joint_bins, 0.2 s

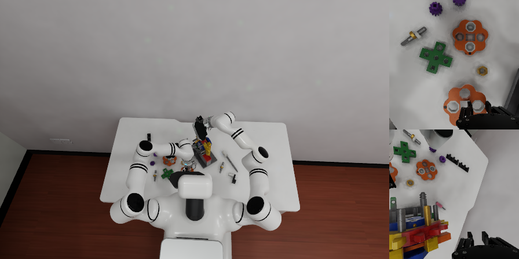R joints 71 101 75 55 58 -66 98, 533 8 241, 42 40 -82, 73 39 56, 23. L joints -78 -103 -20 -64 -81 60 52, 327 55 56, 4 -1 -100, 84 -53 4, 31. Camera -157 -18 1373, 50 3 -87, 4 -100 -2

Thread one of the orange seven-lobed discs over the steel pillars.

128 128 128 128 128 128 128 93 146 158 136 73 165 100 98 0
